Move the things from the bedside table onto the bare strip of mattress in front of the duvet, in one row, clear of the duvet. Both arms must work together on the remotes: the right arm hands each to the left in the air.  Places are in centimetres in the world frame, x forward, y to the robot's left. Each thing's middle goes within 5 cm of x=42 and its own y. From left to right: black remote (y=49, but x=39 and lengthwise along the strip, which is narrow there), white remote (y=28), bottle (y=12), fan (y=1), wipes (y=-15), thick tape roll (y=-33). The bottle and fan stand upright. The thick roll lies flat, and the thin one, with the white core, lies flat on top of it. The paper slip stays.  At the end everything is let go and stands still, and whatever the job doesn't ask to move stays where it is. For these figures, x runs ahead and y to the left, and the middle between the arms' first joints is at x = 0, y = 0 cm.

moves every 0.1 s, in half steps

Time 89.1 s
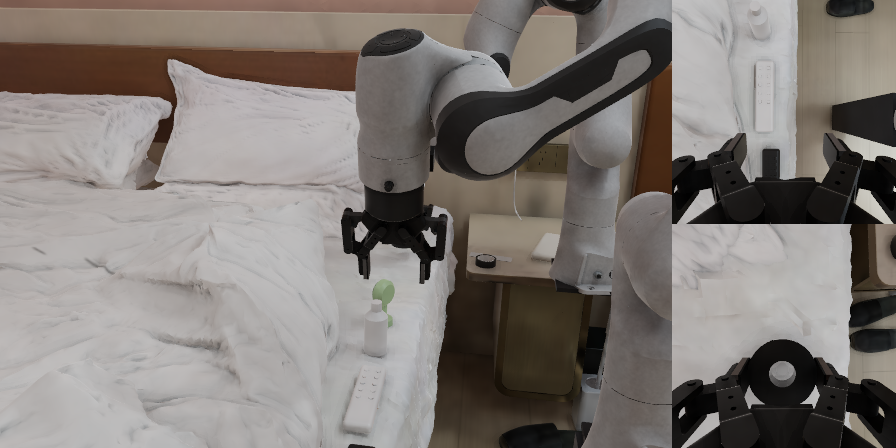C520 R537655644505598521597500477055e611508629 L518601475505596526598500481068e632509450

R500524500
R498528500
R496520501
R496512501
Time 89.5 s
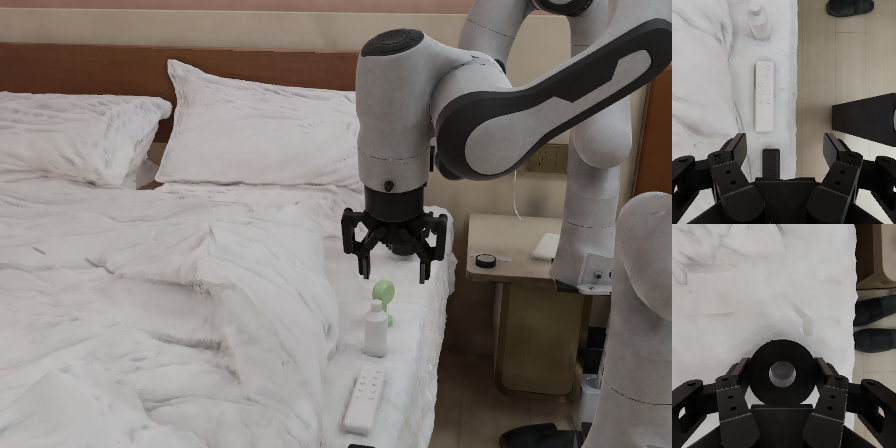C520 R537660644505598521597500477055e607510630 L518601475505596526598500481068e632509450

R498512500
R498514500
R496516501
R496514501
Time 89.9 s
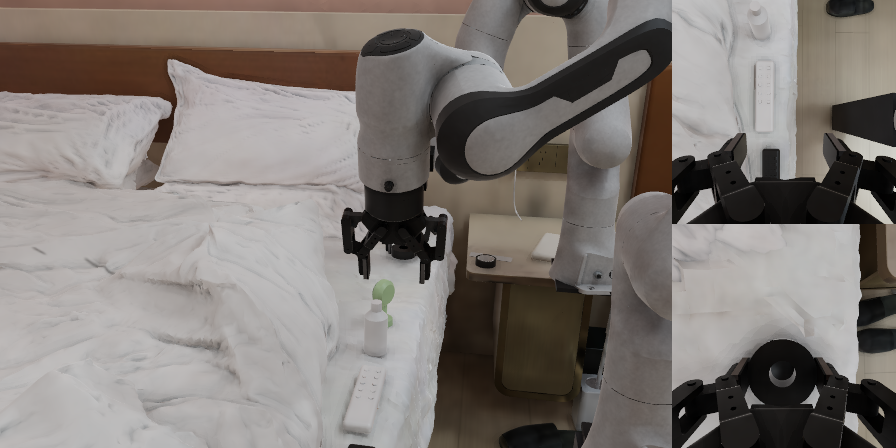C520 R537663644505598521597500477055e605511630 L518601475505596526598500481068e632509450

R496508501
hold
hold
hold
hold
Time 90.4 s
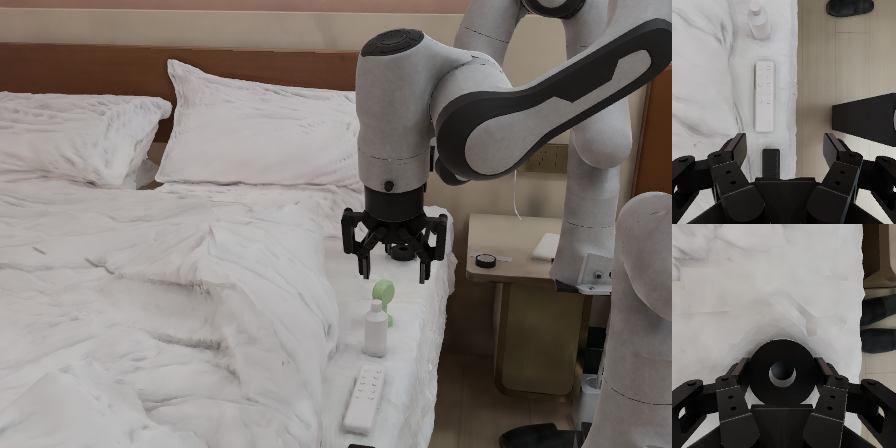C520 R537663644505598521597500477055e604511630 L518601475505596526598500481068e632509450

R500500500500500500518
R500498500500500500518
R500476498500500500518
R501454494500502500513
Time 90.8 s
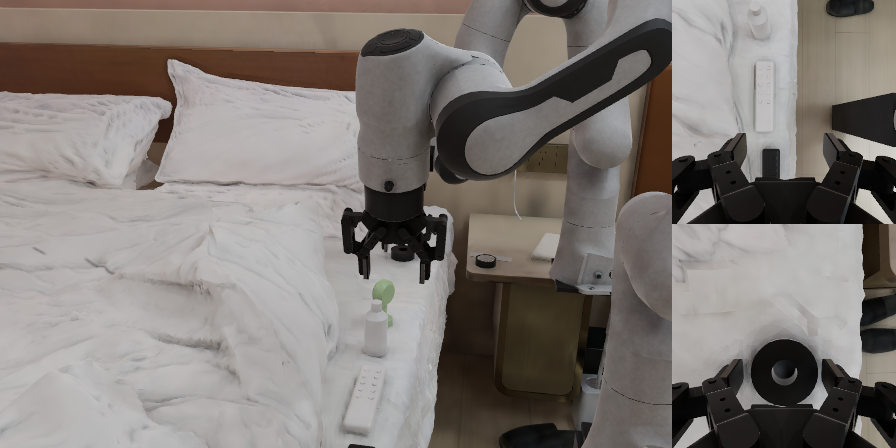C520 R537660644504598521597501477071e607510630 L518601475505596526598500481068e632509450

R525432494500510498500
R551426497499516496500
R572430503499522496500
R579436503502526498500
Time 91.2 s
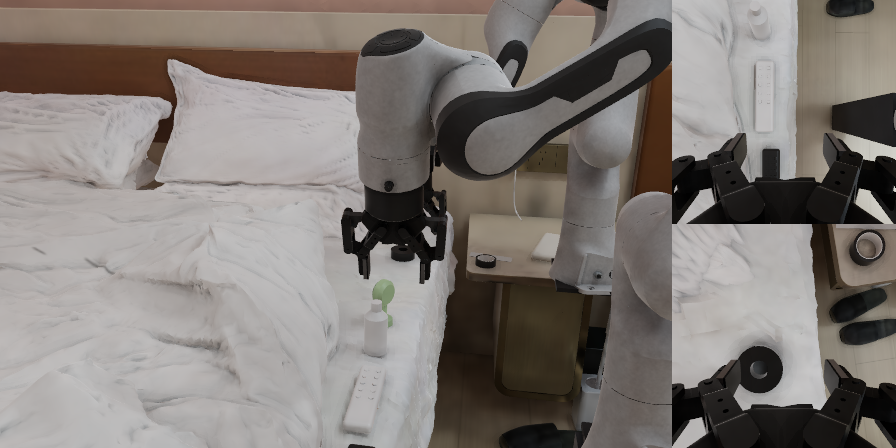C520 R547646645509597520593499464073e627505625 L518601475505596526598500481068e632509450

R582440502501526496500
R580440501501526496500
R578438501499526496500
R579438503502526498500
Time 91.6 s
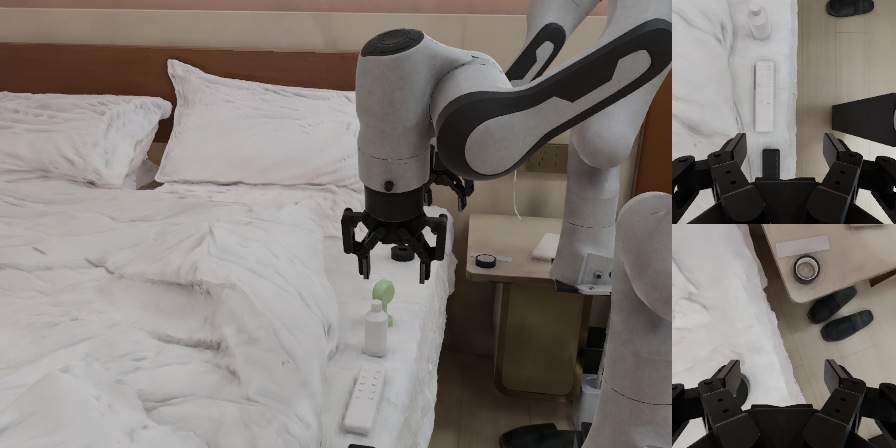C520 R563633645515597519584498446073e650505621 L518601475505596526598500481068e632509450

R548466502500514498500
R514490499
R497510497
R498506498
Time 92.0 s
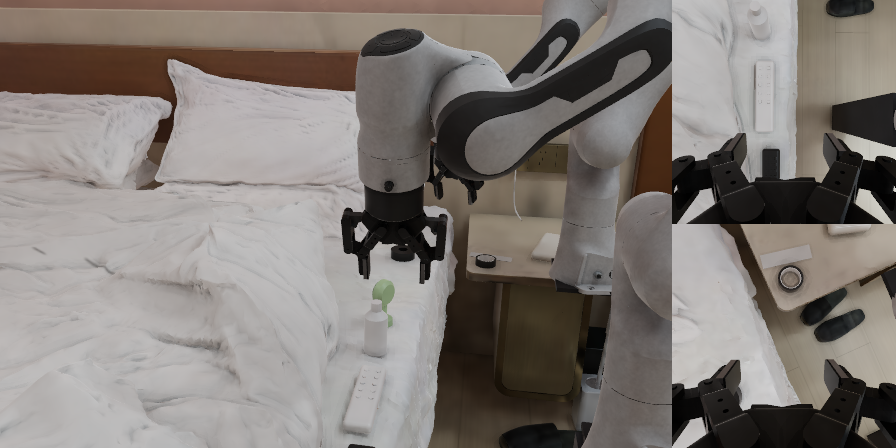C520 R567630645516597519582497443073e657506619 L518601475505596526598500481068e632509450

hold
hold
hold
hold
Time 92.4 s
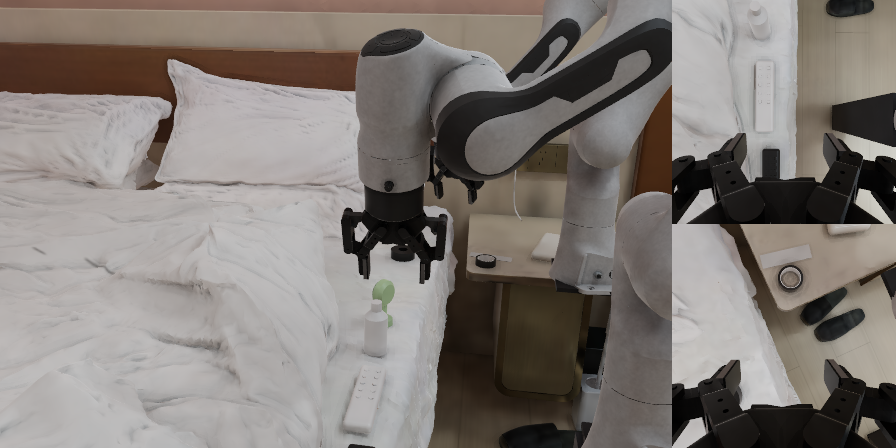C520 R567630645516597518582497443073e657506619 L518601475505596526598500481068e632509450

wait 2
R501506506500506500500e490498500
R502520518500520498500e468492505
R506542538499538496500e437486512
R510562553501552494500e407484525
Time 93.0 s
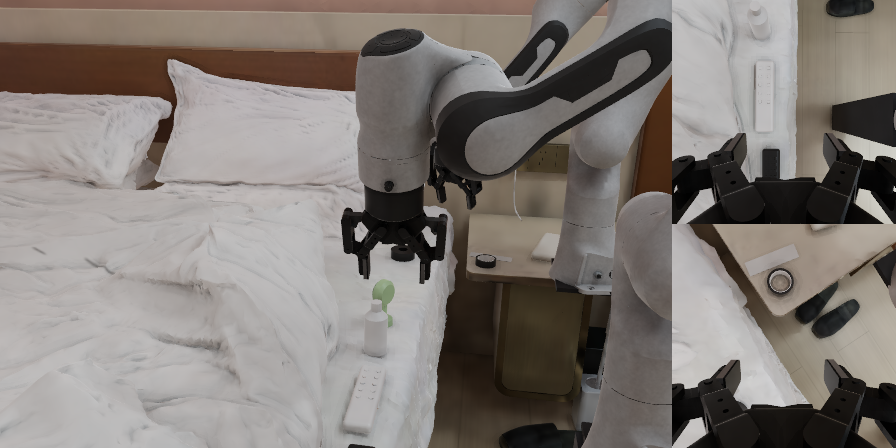C520 R569636650522597514568495427073e649505621 L518601475505596526598500481068e632509450

R517574566503564493500e391490536
R528582572504570491500e388498547
R543590573506572489500e388508557
R552592570508570488500e393518564
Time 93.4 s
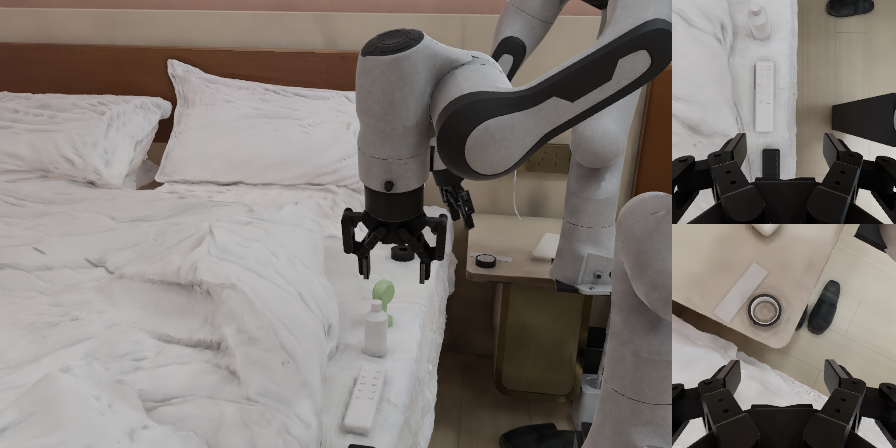C520 R577654665534594501520494402073e627505631 L518601475505596526598500481068e632509450

R554586560510564488500e410524565
R554570550510554488500e429526559
R545554535508542490500e451524548
R527532521505524495500e474516530
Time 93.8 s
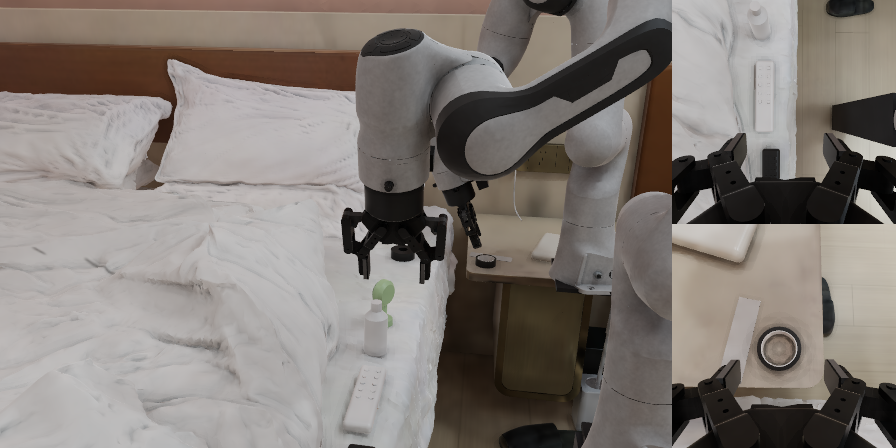C520 R588668674540591492482499402073e613510642 L518601475505596526598500481068e632509450

R508510507503508497500e492506510
R496498499
R496496499
hold
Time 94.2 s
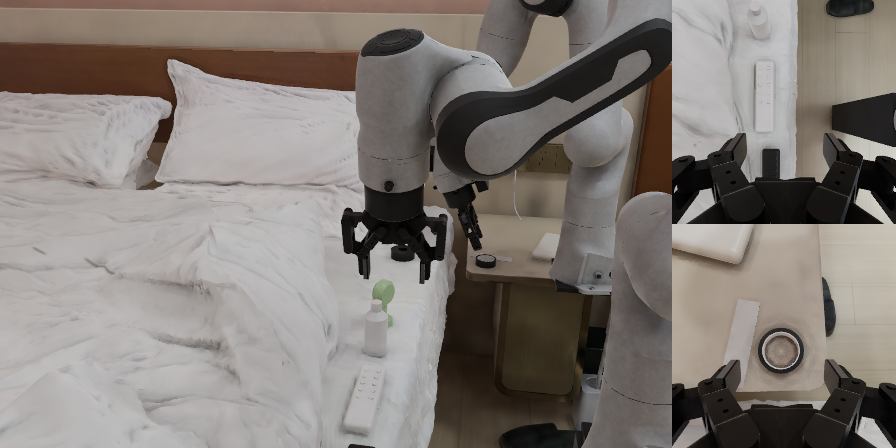C520 R588669674540591492480500402073e611511644 L518601475505596526598500481068e632509450

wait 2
R510518500
R516534499
R518542498
R512532499
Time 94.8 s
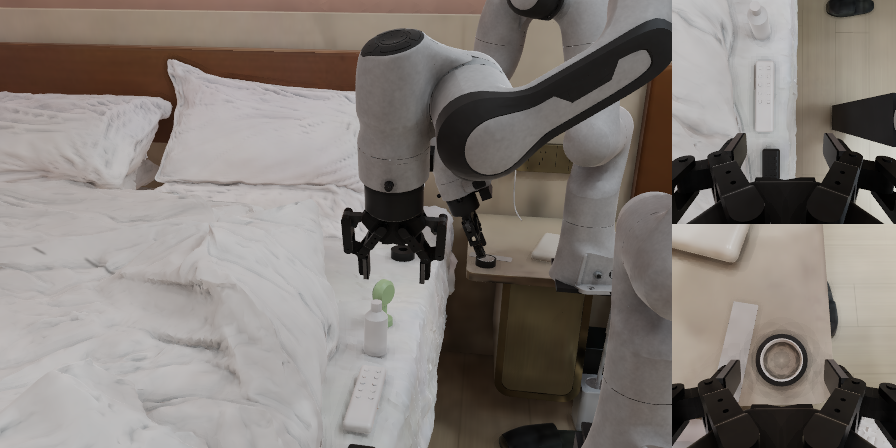C520 R591675674541591492480500402073e608513647 L518601475505596526598500481068e632509450

R504514501
R506512499
R506514499
R508518498
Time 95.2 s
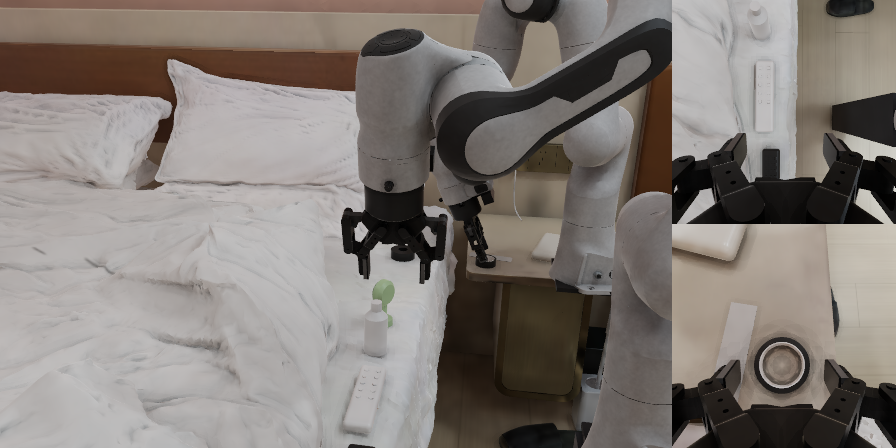C520 R593677673541591492480500402073e606514648 L518601475505596526598500481068e632509450

R506518501
R506516501
R506514499
R502510500
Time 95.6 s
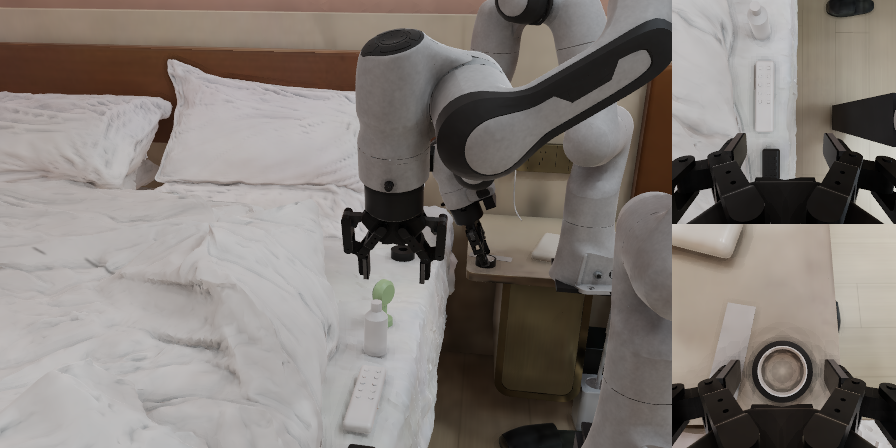C520 R594680673541591492480500402073e604516650 L518601475505596526598500481068e632509450

R500504500500498502460
R500500502500498502460
R500500500500500500460
R500500500500500500460
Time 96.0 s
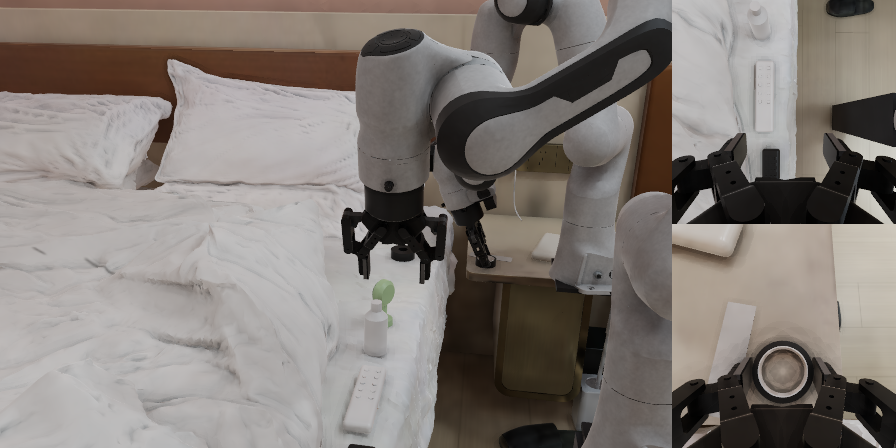C520 R594680673540591492481500402051e603516650 L518601475505596526598500481068e632509450

R500500500500500500460
R500500498500500500460
R500500498500500500460
R500500500500500500460
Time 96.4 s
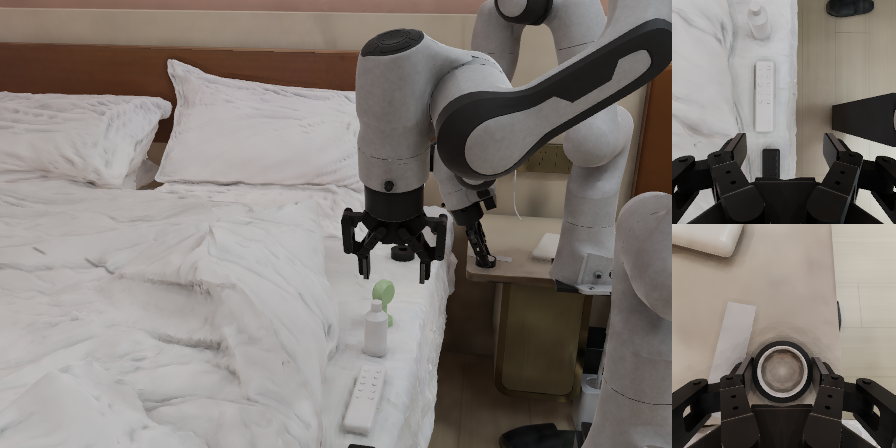C520 R594680673540591492481500402049e604515649 L518601475505596526598500481068e632509450

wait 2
R495472497500498500490
R489444494500496500490
R458420476498484500490
R432420462498472500490
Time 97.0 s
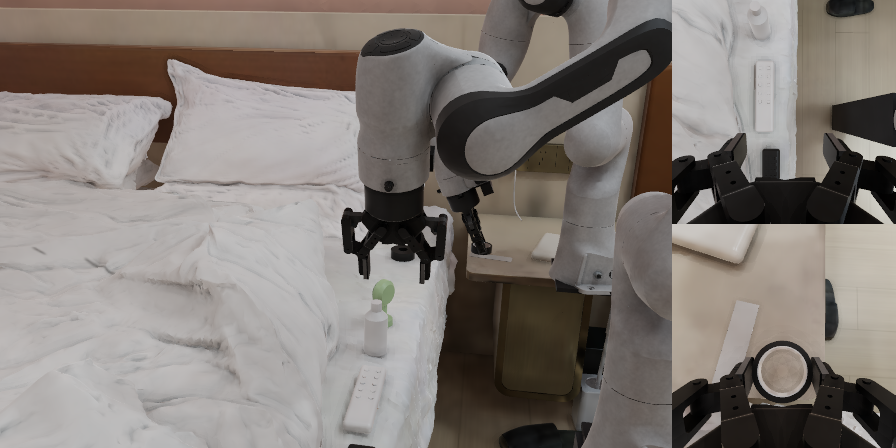C520 R588668671540592496490500401049e613510642 L518601475505596526598500481068e632509450

R417428451500468500490
R421428456500468498490
R426426461498470498490
R424426461498470498490
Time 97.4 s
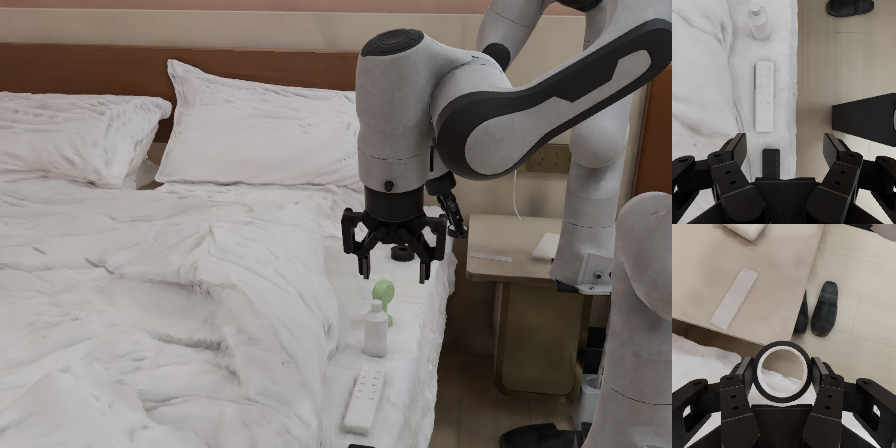C520 R571653661540592505514499401049e620506632 L518601475505596526598500481068e632509450

R456458477500482500490
R490488494
R512508508
R503502505
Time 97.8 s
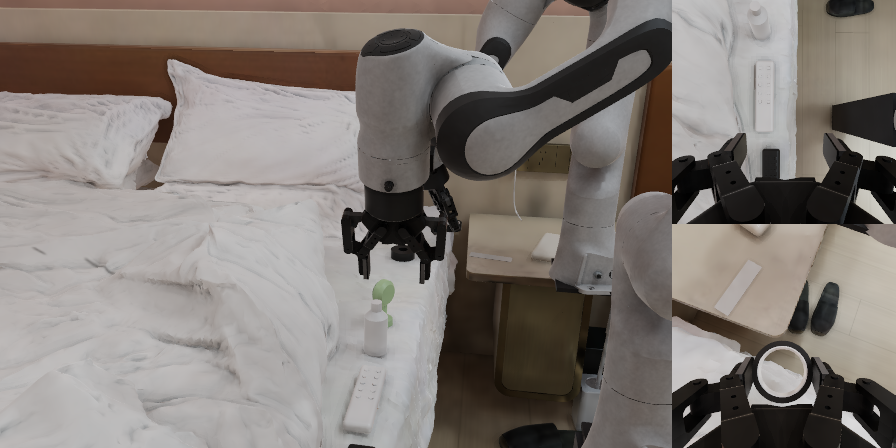C520 R568650659539592507519499402049e621506630 L518601475505596526598500481068e632509450

R496496501
hold
hold
hold
R463500490500476500490e482504500
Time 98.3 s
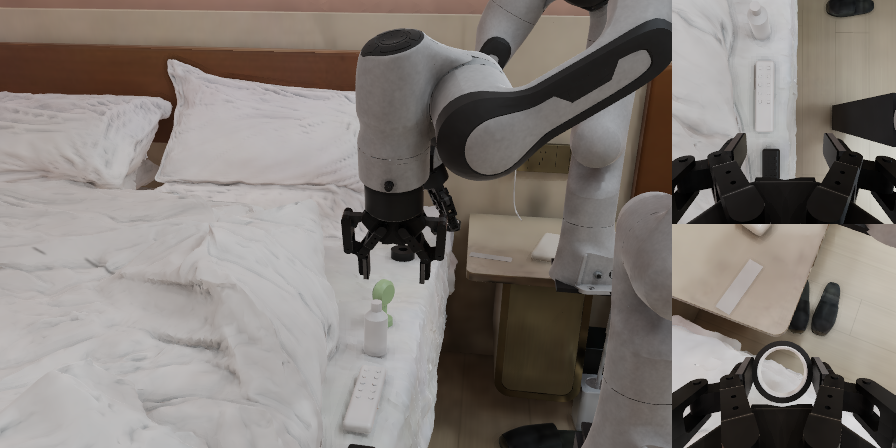C520 R566650659539592508523499403049e619506630 L518601475505596526598500481068e632509450

R379498455500424500490e441514494
R311500406504388499490e406526482
R341506400506412499490e415528478
R438506460503466497490e462514488
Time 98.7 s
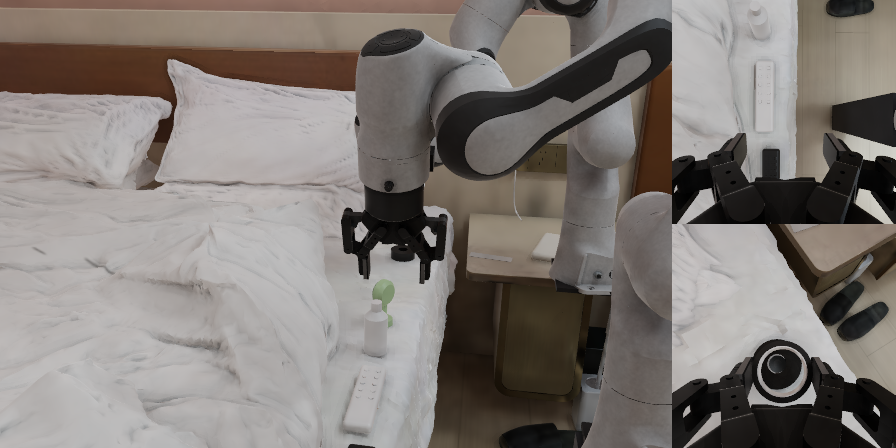C520 R537650642527591532575501434049e607510626 L518601475505596526598500481068e632509450

R498500521
R507498521
R498500492
R500502492
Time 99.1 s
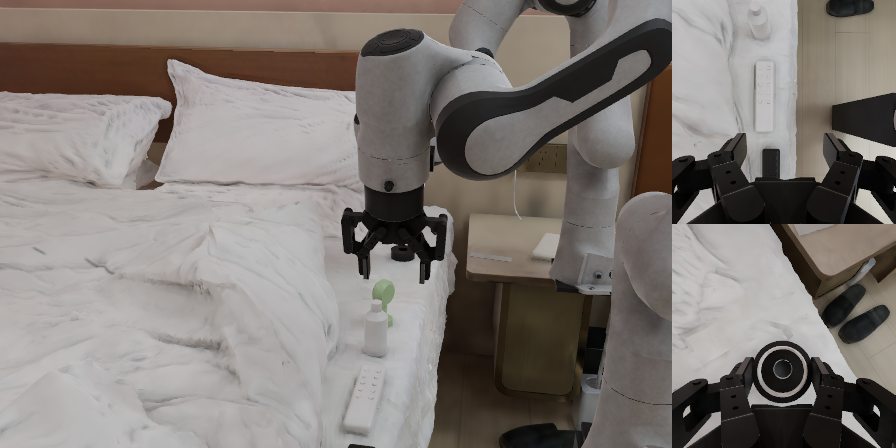C520 R537650644527591532575501434049e607510627 L518601475505596526598500481068e632509450

hold
hold
hold
R499502496
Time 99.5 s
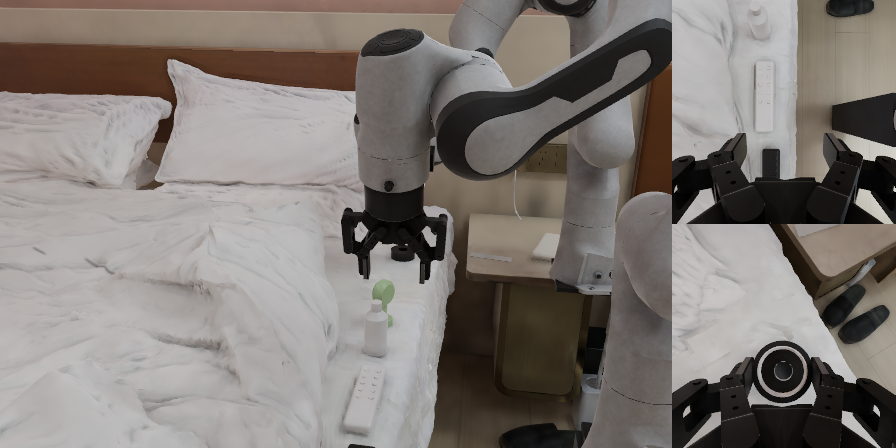C520 R537650644527591532575500434049e607510627 L518601475505596526598500481068e632509450

hold
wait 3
R500512500
R500522500
R500526500
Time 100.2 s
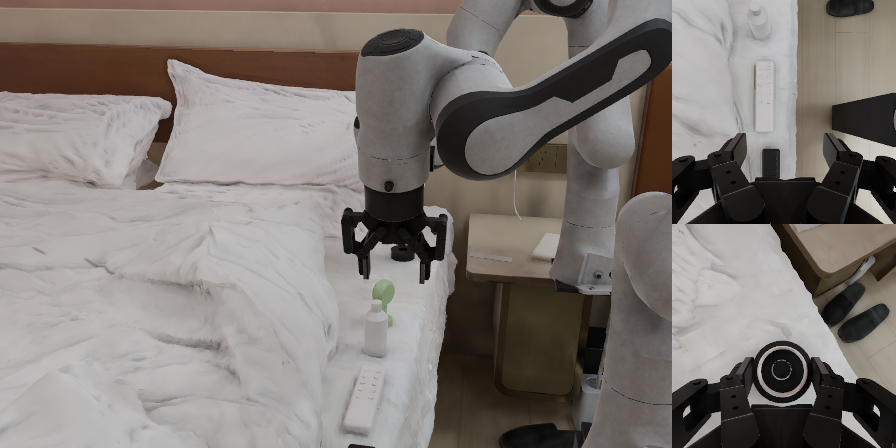C520 R538653644527591531575500434049e605511627 L518601475505596526598500481068e632509450

R498520502
R498510502
R498510502
R498514502
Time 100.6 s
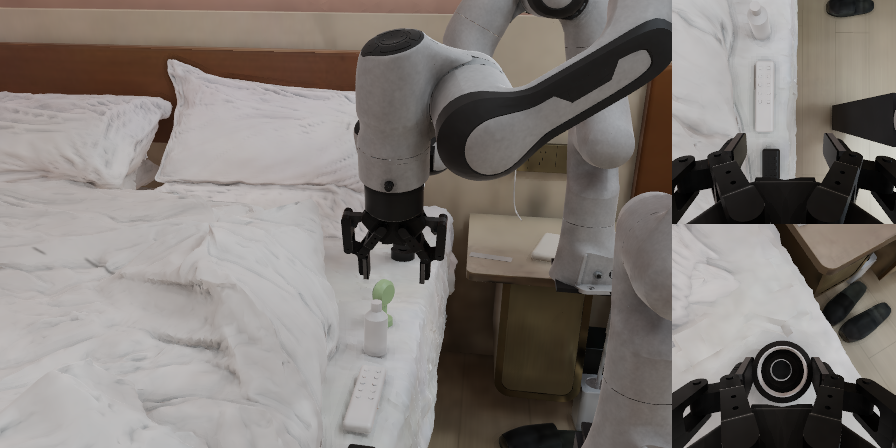C520 R538656644527591531575500434049e603512627 L518601475505596526598500481068e632509450

R498516502
R498514502
R497506503
R497500503
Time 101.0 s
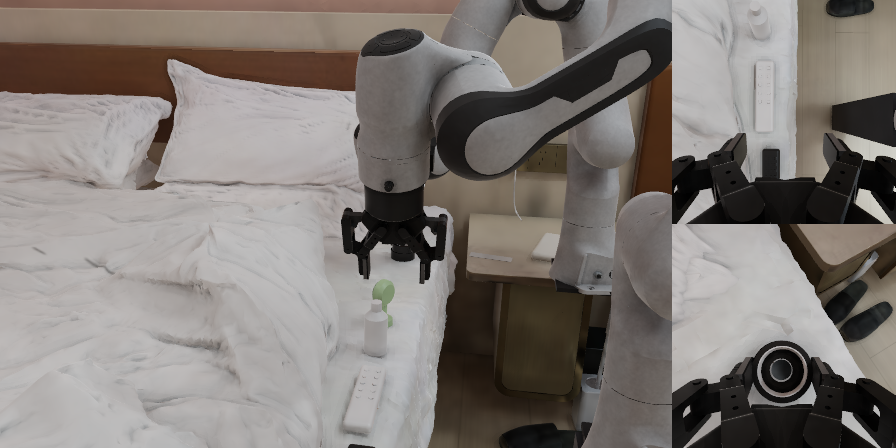C520 R538658644527591531575500434049e601513628 L518601475505596526598500481068e632509450

hold
hold
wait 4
R500500502500500500518
R500500502500500500518
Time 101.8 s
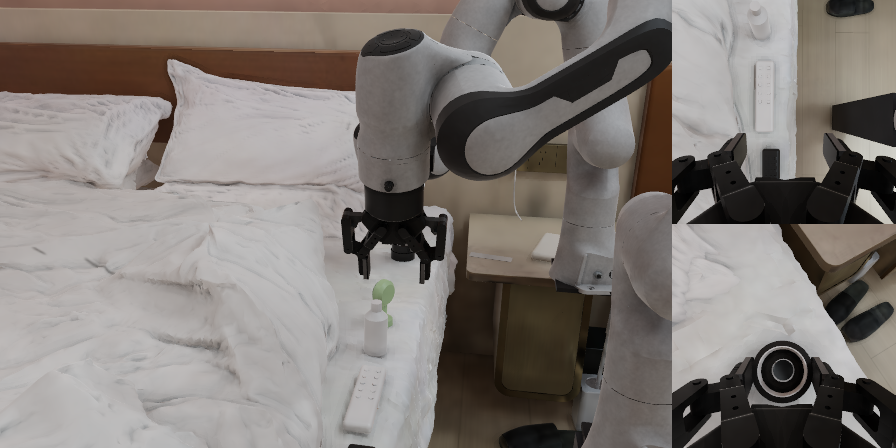C520 R537658644527591531575500434052e602513627 L518601475505596526598500481068e632509450

R499472496500500500518
R496446493498498500513
R526418505492490493512
R558414520489482488508
